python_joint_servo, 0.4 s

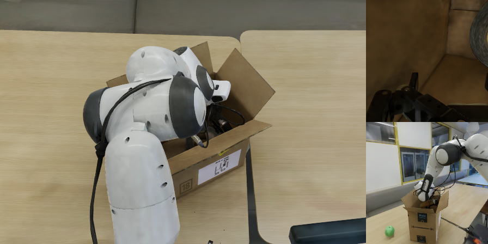R joints 17 42 -22 -107 -20 133 67, 570 -131 130, -21 -48 -85, 75 48 -45, 89. Camera -196 -58 1300, 57 5 -82, 9 -100 0
arm.servo_j([0.296, 0.737, -0.377, -1.873, -0.344, 2.325, 1.176])
arm.gripper.move(0.089)

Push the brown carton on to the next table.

arm.servo_j([0.256, 0.646, -0.365, -1.964, -0.278, 2.342, 1.165])
